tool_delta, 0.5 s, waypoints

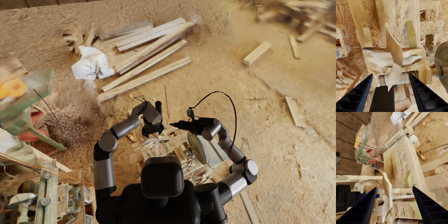R 24 1043 602, -71 52 48, 67 71 23, 69. L -109 1076 548, -3 100 8, 95 0 32, 70. Camera 1228, -1 83 56, 100 2 0

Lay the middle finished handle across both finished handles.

R500500500500500500501 L497492484500500500501
